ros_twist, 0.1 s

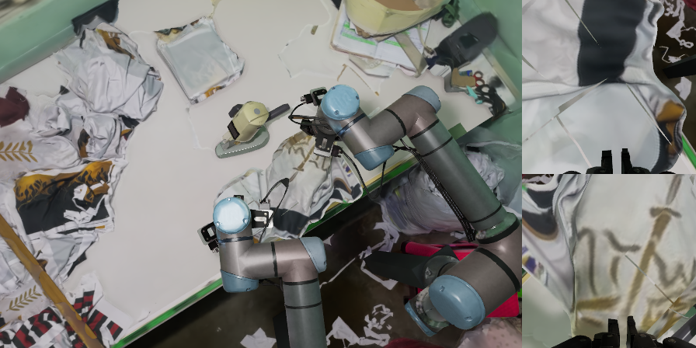R 608 -120 345, -1 0 -100, 73 68 0, 9. L 526 200 345, -1 0 -100, -83 56 0, 10. Camera 466 179 1518, 12 -8 -99, -53 -85 1

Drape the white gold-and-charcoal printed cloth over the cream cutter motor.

right_twist: {linear: {x: -0.001, y: 0.000, z: 0.046}, angular: {x: 0.00, y: 0.00, z: 0.00}}
right_gripper: {position: 0.000}
left_twist: {linear: {x: 0.000, y: 0.000, z: 0.042}, angular: {x: 0.00, y: 0.00, z: 0.00}}
left_gripper: {position: 0.000}
